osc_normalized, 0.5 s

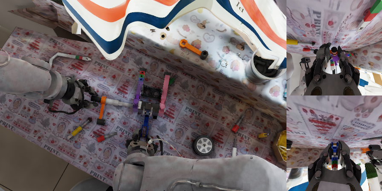R 289 97 26, 50 17 -85, -31 95 1, 20. L 325 300 32, 21 -48 -85, 96 27 9, 19. Camera 202 52 1030, 20 11 -97, 46 -89 0

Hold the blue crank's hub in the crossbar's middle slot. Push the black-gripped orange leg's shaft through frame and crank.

[0.046, 0.011, 0.004, 0.000, 0.001, 0.000, 1.00, 0.001, 0.003, 0.003, 0.000, 0.000, 0.000, 1.00]
